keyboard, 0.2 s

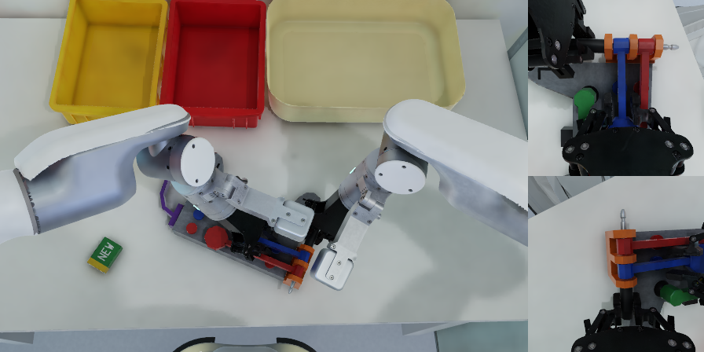R 109 802 218, -32 93 -15, -89 -25 38, 14. L 31 801 205, 48 86 -19, -35 -1 -94, 21. Camera 857, 3 93 37, 100 -3 0

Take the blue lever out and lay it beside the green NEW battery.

R> d2 w6 x14 L> f1 x21
